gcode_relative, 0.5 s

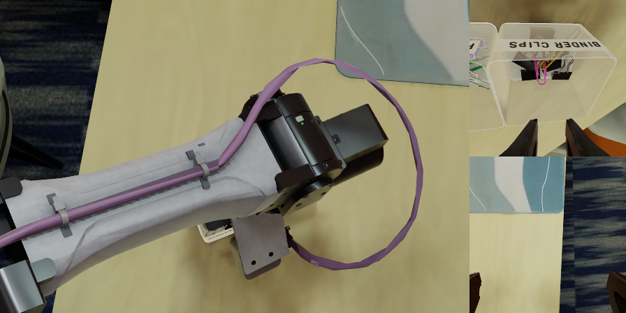R 279 -358 305, 48 -1 -88, 0 -100 1, 90. L 231 16 77, 20 30 -93, -50 85 17, 20. Camera 60 -12 789, 27 2 -96, 6 -100 0

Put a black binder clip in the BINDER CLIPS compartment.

T2 G91 G1 X-1.6 Y-3.9 Z1.5 A-2.6 B2.0 C19.2 S16.7
